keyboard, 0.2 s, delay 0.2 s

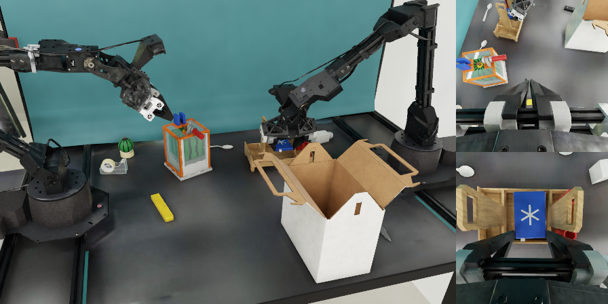R 165 557 1018, -6 87 49, 99 -2 16, 53. L -132 374 826, 65 71 27, 39 0 -92, 0. Camera 627, 0 49 87, 100 0 0

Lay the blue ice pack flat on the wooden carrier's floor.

R> x17
